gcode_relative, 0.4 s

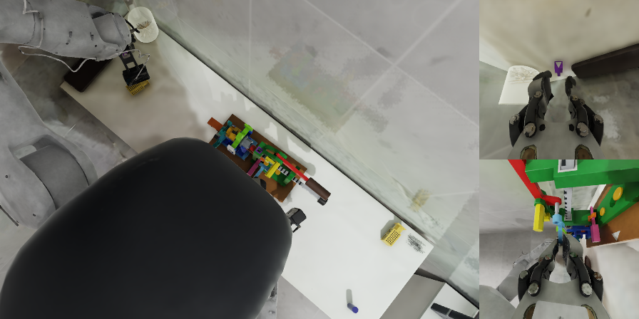R 266 1 105, 77 64 10, 3 11 -99, 7. L 320 570 46, 16 38 -91, -90 43 2, 24. Camera 156 -38 994, 14 12 -98, 65 -76 0

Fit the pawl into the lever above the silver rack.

T1 G91 G1 X0.3 Y2.4 Z1.9 A-0.4 B2.3 C-1.8 S0.0
T2 G91 G1 X0.0 Y0.0 Z0.0 A0.0 B0.0 C0.0 S25.3
